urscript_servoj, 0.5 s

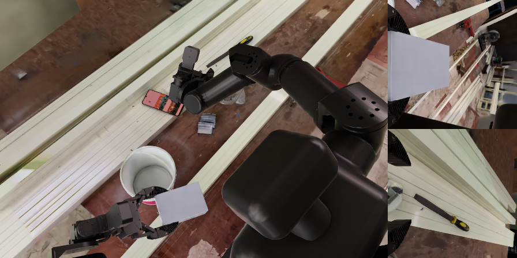R joints -72 -27 122 -65 -140 -51 -76, 552 -427 121, 25 -79 -56, -95 -30 0, 82. L joints -13 53 -29 -116 20 1 -83, 250 78 260, -42 -77 -47, -85 51 -8, 79. Camera 86 177 1140, 28 -33 -90, -77 -64 0
servoj([-1.2637, -0.4763, 2.1352, -1.1299, -2.4409, -0.8968, -1.3303]) # right
rq_move(56) # right
servoj([-0.2200, 0.9200, -0.4988, -2.0282, 0.3457, 0.0111, -1.4485]) # left
rq_move(64) # left

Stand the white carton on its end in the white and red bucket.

rq_move(55) # right
servoj([-0.5313, 0.8331, -0.7111, -1.9887, -0.0401, -0.3082, -1.2752]) # left
rq_move(94) # left
